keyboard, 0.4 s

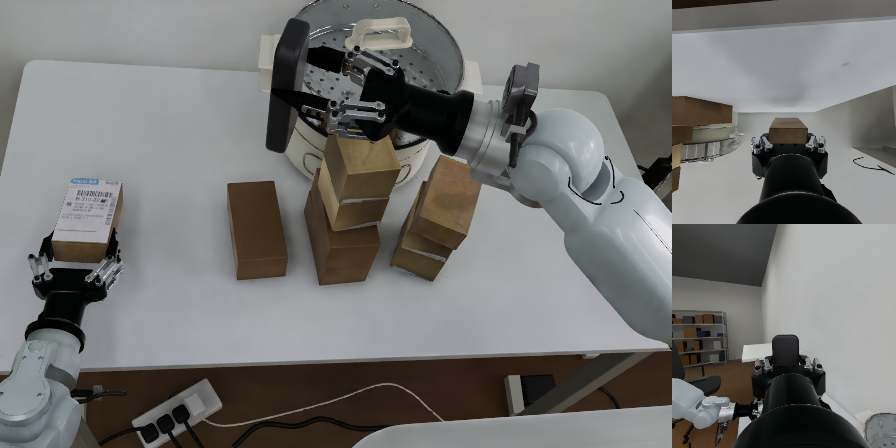R 27 478 494, -97 -1 24, 24 0 97, 62. L -232 831 492, -3 18 98, -100 1 -3, 70. Camera 915, 13 83 54, 99 -16 0

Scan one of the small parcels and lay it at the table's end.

R> x40 L> a64 f10 s19 q3 x40
